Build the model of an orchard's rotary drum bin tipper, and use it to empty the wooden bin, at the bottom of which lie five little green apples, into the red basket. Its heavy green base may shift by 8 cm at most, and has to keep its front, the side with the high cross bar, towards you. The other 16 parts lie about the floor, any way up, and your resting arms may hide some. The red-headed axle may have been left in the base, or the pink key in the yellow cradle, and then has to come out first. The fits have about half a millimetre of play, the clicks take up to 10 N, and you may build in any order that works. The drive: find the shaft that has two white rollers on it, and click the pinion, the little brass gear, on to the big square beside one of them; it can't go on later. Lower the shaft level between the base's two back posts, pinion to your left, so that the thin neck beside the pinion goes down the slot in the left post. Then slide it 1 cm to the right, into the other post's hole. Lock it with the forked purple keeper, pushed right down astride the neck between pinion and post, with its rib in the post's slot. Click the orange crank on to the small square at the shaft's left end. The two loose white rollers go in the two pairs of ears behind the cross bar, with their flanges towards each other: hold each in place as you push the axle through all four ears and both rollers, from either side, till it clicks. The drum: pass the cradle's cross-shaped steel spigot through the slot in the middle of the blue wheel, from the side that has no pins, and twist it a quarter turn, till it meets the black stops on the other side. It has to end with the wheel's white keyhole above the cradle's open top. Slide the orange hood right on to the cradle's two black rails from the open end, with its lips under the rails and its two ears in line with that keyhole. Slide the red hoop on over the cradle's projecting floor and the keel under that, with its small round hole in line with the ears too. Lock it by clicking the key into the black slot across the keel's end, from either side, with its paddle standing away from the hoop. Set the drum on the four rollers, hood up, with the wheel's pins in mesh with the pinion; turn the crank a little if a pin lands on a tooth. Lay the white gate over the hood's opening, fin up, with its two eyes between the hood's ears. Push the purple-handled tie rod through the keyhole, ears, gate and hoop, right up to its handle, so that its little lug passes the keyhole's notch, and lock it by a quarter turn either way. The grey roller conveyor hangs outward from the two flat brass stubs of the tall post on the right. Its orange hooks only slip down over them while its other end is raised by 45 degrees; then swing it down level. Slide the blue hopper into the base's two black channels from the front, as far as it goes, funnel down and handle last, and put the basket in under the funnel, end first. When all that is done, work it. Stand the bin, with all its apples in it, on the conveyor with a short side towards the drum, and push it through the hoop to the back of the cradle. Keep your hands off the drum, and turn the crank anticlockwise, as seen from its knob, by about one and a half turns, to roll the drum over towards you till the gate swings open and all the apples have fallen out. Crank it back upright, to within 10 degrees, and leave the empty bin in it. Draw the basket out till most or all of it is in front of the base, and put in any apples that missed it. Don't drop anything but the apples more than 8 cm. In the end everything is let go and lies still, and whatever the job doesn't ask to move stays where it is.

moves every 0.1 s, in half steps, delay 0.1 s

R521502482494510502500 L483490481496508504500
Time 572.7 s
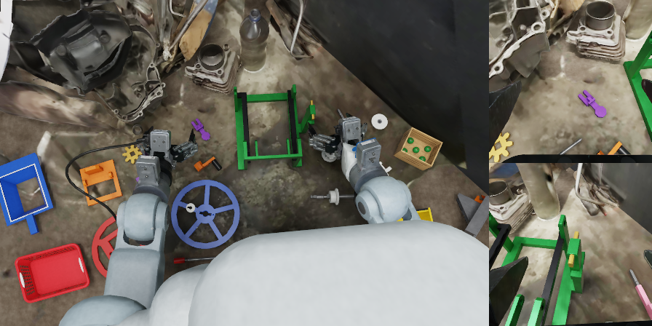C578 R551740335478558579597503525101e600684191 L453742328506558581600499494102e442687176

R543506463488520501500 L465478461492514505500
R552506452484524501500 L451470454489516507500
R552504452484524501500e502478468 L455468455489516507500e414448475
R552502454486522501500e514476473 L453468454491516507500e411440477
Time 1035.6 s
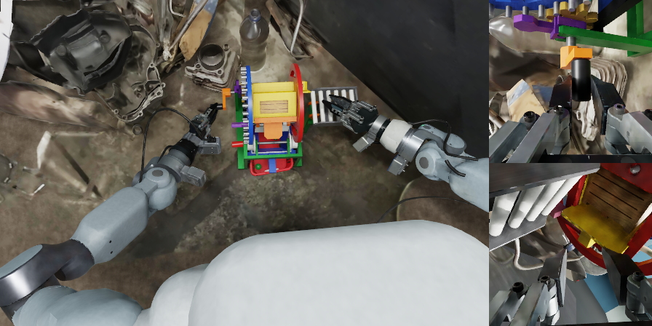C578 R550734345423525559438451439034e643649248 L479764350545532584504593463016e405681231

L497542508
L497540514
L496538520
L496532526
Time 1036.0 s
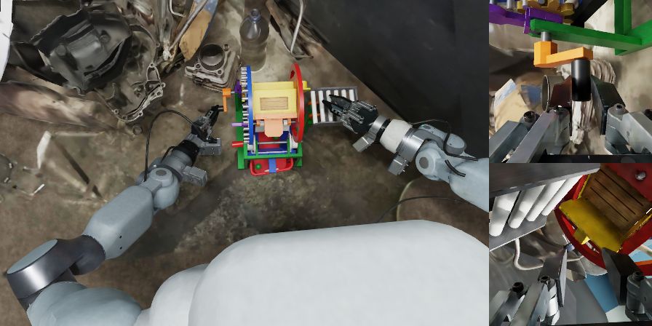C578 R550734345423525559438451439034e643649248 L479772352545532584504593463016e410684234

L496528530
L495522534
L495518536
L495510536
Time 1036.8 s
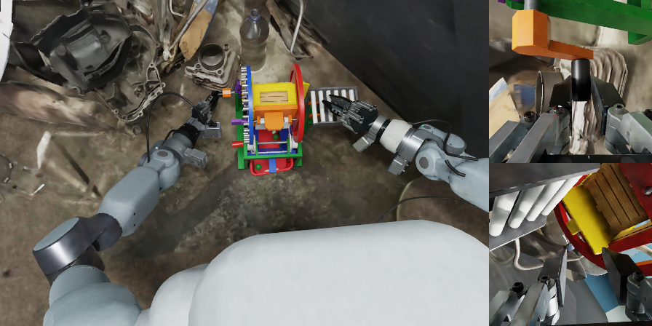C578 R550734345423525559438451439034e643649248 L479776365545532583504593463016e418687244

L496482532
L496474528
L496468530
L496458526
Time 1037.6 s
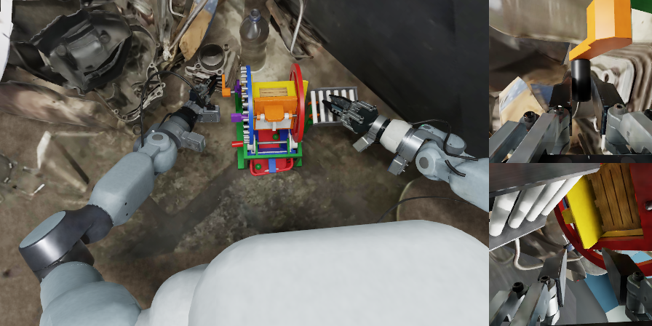C578 R550734345423525559438451439034e643649248 L478765373545533583503592462016e414684245

L501458490e478494474
L501462482e478494470
L502466478
L504472474
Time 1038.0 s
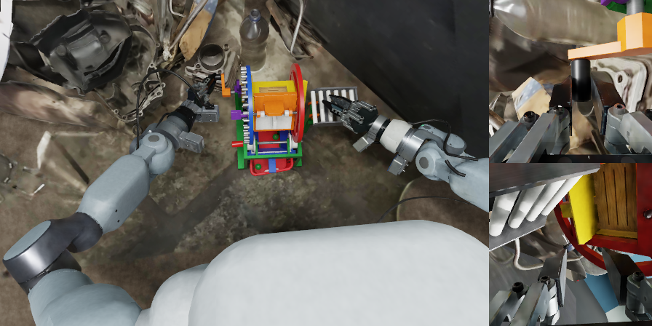C578 R550734345423525559438451439034e643649248 L478759370545533583503592462016e409682241

L504476470
L505482466
L505486464
L503494462
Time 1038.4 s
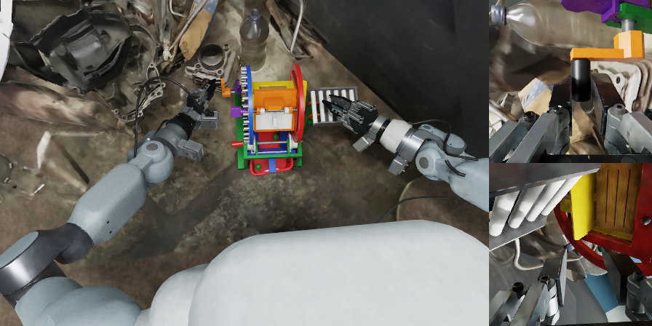C578 R550734345423525559438451439034e643649248 L478755363545533583503592462016e405680236

L503498462
L505506464
L504510468
L504516472
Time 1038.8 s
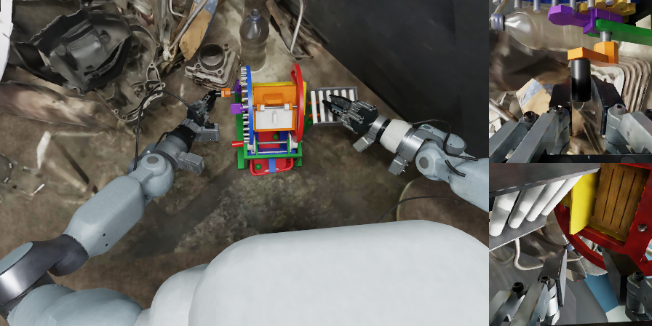C578 R550734345423525559438451439034e643649248 L478756356545533583503592462016e403679231

L504520472
L504526476
L502534478
L501540484
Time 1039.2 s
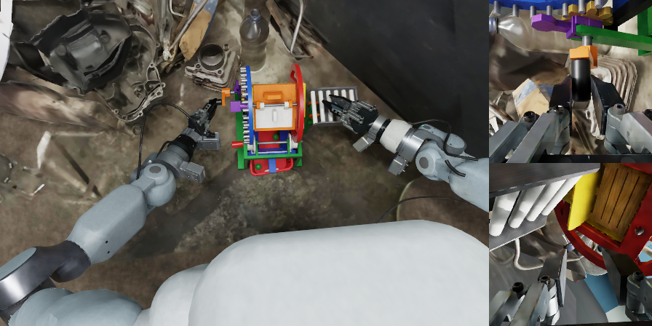C578 R550734345423525559438451439034e643649248 L479760351544532584504593463016e404680230

L501546488
L500544498
L500544502
L497540512
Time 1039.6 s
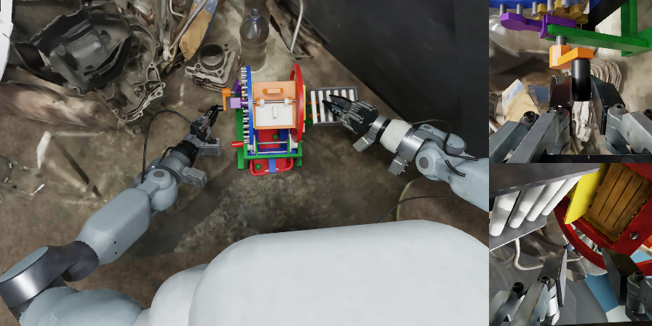C578 R550734345423525559438451439034e643649248 L479767350545532584504593463016e408683230

L497538516
L496534524
L496528528
L497518518
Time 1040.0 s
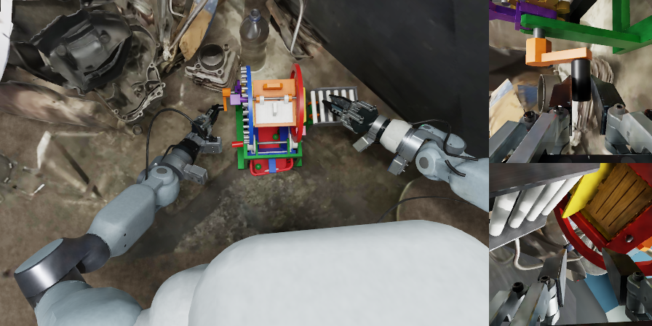C578 R550734345423525559438451439034e643649248 L479774354545532583504593462016e413686234

L497510518
L496508520
L496508520
L497506518
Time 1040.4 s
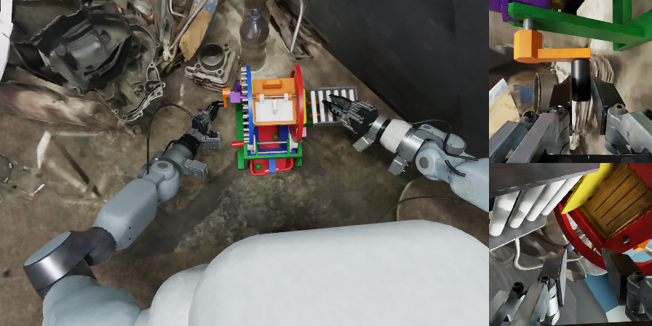C578 R550734345423525559438451439034e643649248 L479776357545532583504593462016e415687237

L497504516
L497502516
L497502518
L497500516
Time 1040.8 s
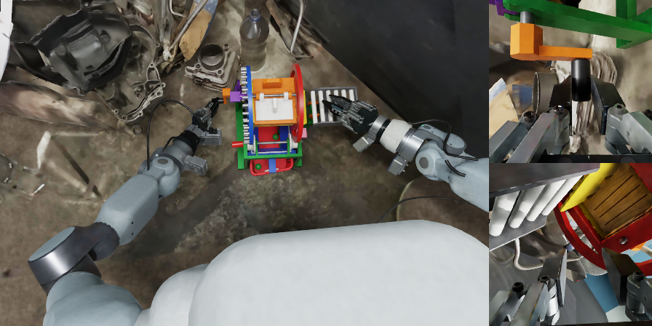C578 R550734345423525559438451439034e643649248 L479777360545532583504593462016e417688239

L497500510
L498500504
L498500504
hold
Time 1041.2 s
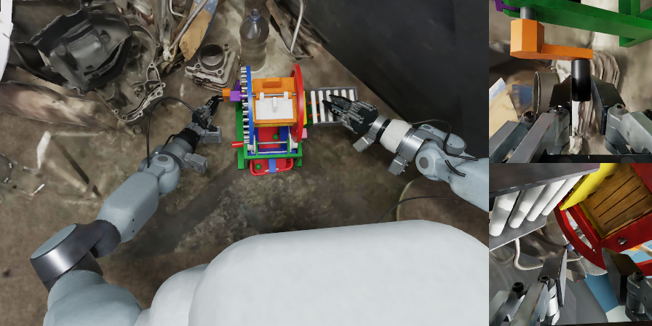C578 R550734345423525559438451439034e643649248 L479777361545532583504593462016e418688240

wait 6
L500500500500500500518
L500500498500500500518
L500500498500500500515
L502500500500500500505
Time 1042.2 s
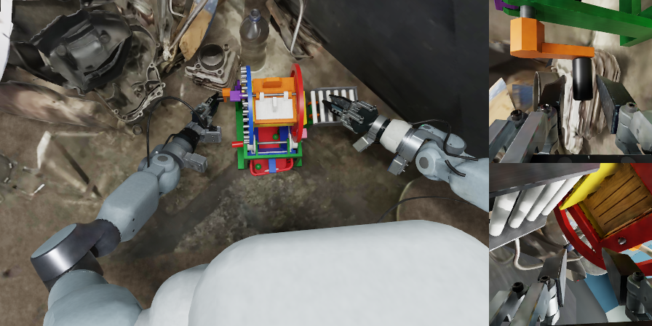C578 R550734345423525559438451439034e643649248 L479777361545532583504593462030e417687240

L490490477
L475482454
L471484436494500498500
L479486434488500495500
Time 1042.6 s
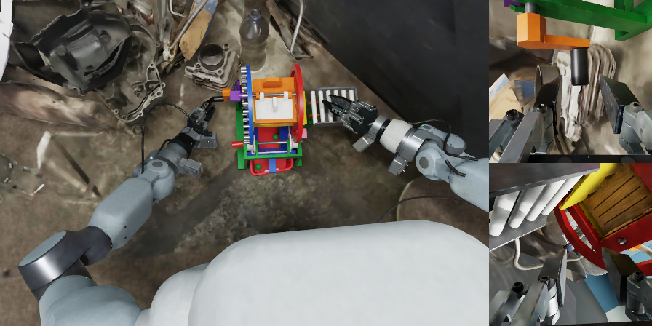C578 R550734345423525559438451439034e643649248 L475775356545533583503592462033e412685236

L487488435483502493500
L489490433479504490500
L495492429477504488486
L499494428477502490486
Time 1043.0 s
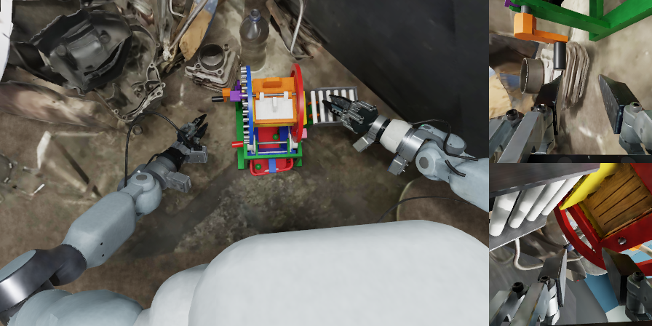C578 R550734345423525559438451439034e643649248 L470775342547542577507586449031e402679228

L510494427475502490490
L513494429475504488500
L521492431475504488500
L525496432473502490500
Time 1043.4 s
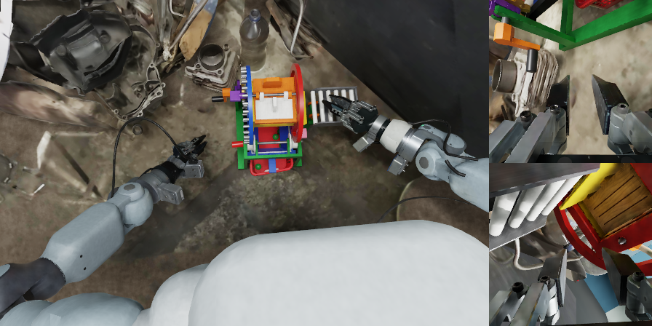C578 R550734345423525559438451439034e643649248 L470775327552553568512574434020e395672222

L537496435473502490500
L541496437473504490500
L548498443473504488500
L552500446471502488500e505504490
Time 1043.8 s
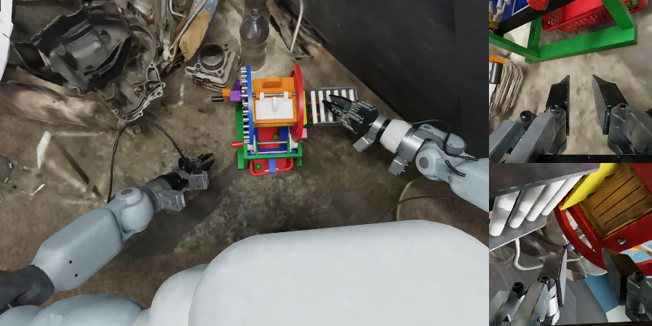C578 R550734345423525559438451439034e643649248 L477775314557561555515558420020e392669220

L560504452471502490500e510514495
L565500463473502490500
L541496483486502493500
L537498491488502493500
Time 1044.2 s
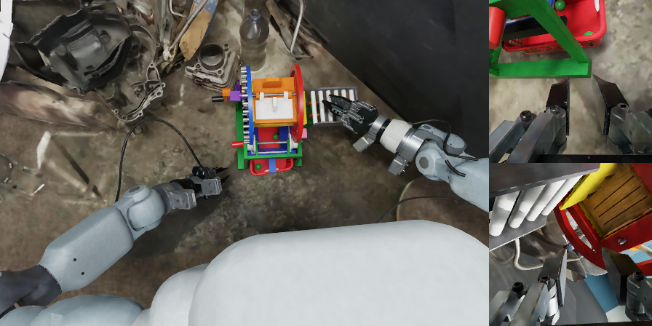C578 R550734345423525559438451439034e643649248 L487777305562567541517540410020e394671220

L541504485482502495500
L543504487484502495500
L525500494492502495500
L518502495492500497500
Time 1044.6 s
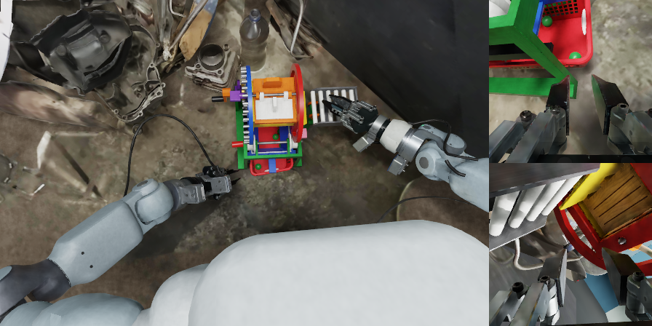C578 R550734345423525559438451439034e643649248 L494777303565568534518530406020e396673222

L520504498492500497500
L526502500494500498500
L518504497494500498500
L516502497494502498500
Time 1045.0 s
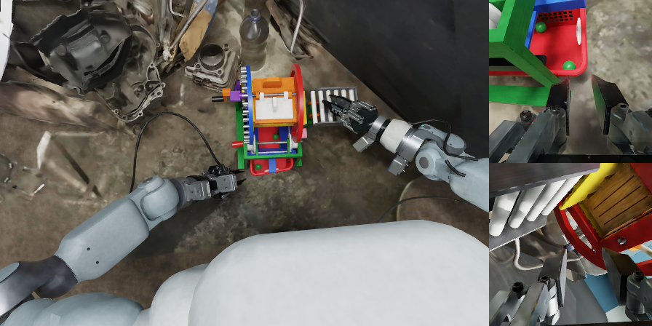C578 R550734345423525559438451439034e643649248 L499778302566569531518525405020e398675223

L514502497494502498500
L514500499494500498500
L514504497494500500500
L510502499
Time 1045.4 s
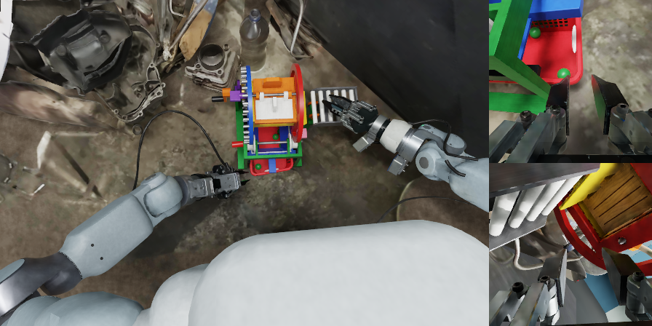C578 R550734345423525559438451439034e643649248 L502779301567569527518521404020e400677225

L504500500
hold
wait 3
L516514505
L527526510
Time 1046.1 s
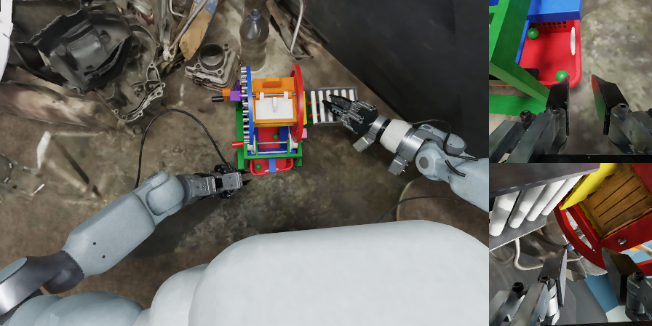C578 R550734345423525559438451439034e643649248 L503779302567569527517520404020e401678226

L527528510
L517524509
L515520509
L514516505
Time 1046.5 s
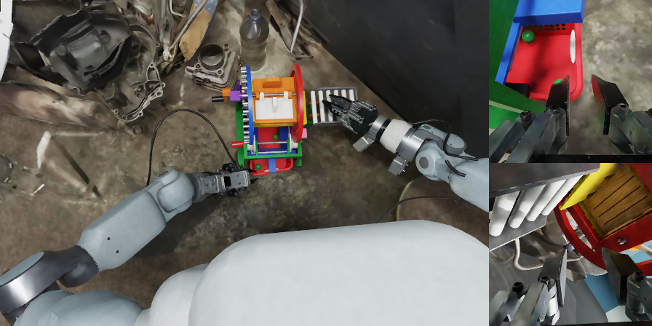C578 R550734345423525559438451439034e643649248 L508784303567569526517520404020e406682228

L512512505
L510510505
L508506505
L506508504
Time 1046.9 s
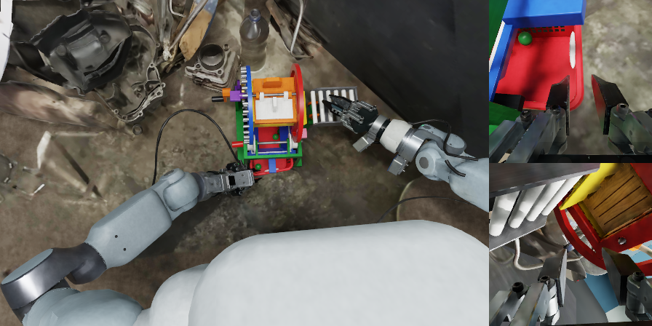C578 R550734345423525559438451439034e643649248 L510786304567569526517520404020e408684229

L508508505
L510508505
L506504502500500498481
L502502502500500498481
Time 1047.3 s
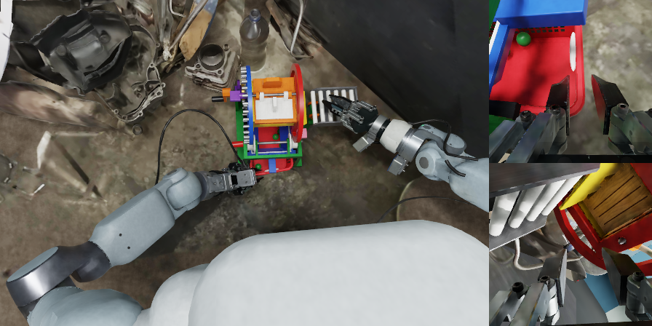C578 R550734345423525559438451439034e643649248 L512788305567569526517520404016e410685230

L498500500500500500489
hold
hold
hold
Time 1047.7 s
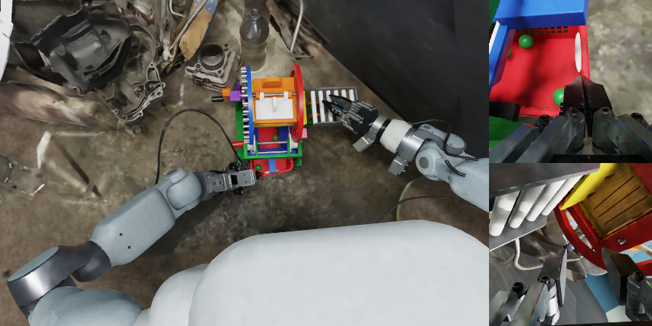C578 R550734345423525559438451439034e643649248 L512788305568569526518520404002e410685229

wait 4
L502500476
L504500450
L507500434
L509500432
L507500434
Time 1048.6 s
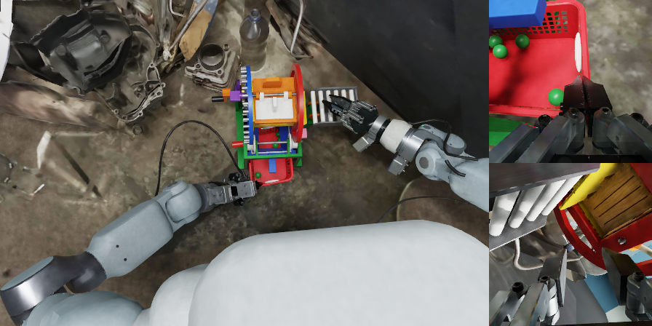C578 R550734345423525559438451439034e643649248 L512788296567569527518520404002e407683225

L505500434
L505500434
L505500434
L507500434
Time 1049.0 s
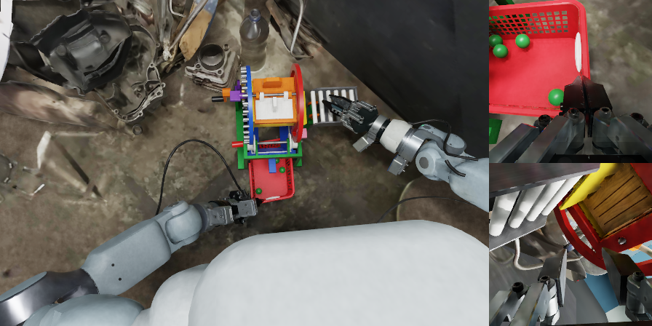C578 R550734345423525559438451439034e643649248 L512788284567569527518520404002e405681218

L507500440
L505500456
L503500466
L502500470
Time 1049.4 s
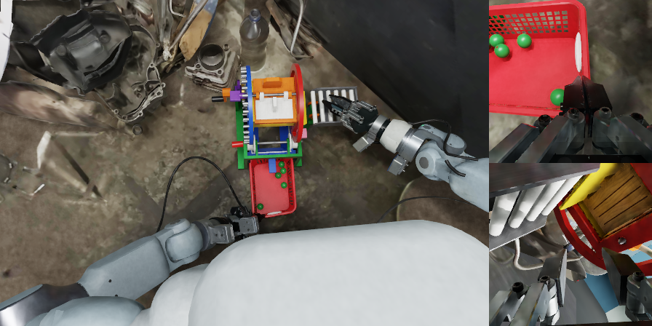C578 R550734345423525559438451439034e643649248 L513788274568569526517520404002e403680214

L502500470
L502500476
L501500482e501500482
L501500488e503500486
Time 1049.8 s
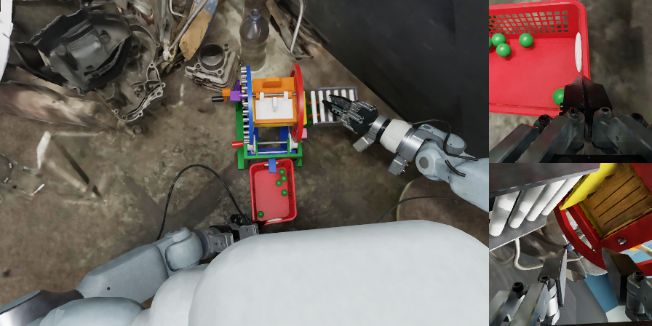C578 R550734345423525559438451439034e643649248 L513788269568569526517520404002e402679211

L503500488
L503502486
L501500484
L501500484
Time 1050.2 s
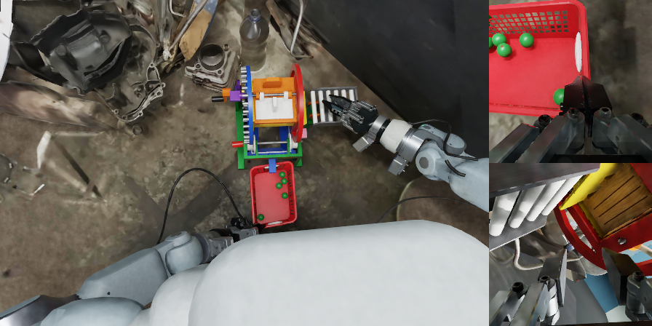C578 R550734345423525559438451439034e643649248 L513788267568569526518520404002e403679209

L501502490
L500502496
hold
hold
L500500498500500500521
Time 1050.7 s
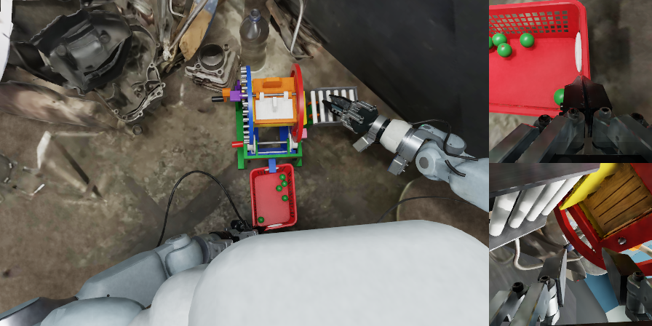C578 R550734345423525559438451439034e643649248 L513788265568569526517520404002e402678209

L500500498500500500521
L500500500500500500517
L500500500500500500505
L482482495
